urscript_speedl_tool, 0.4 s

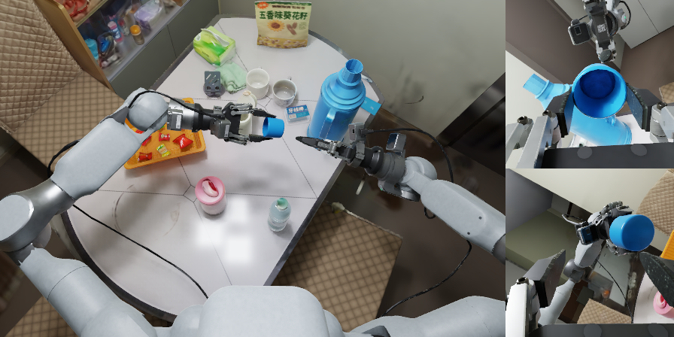R 123 787 383, -96 -18 21, -6 88 47, 76. L 53 812 427, 98 21 -2, -15 64 -76, 50. Camera 1147, 1 93 37, 100 -1 0

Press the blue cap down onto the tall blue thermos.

speedl(in_tool([0.017, -0.002, -0.008, 0.02, 0.05, 0.05]), a=5) # right
rq_move(64) # right
speedl(in_tool([0.085, -0.042, -0.031, 0.35, 0.27, -0.09]), a=5) # left
rq_move(155) # left
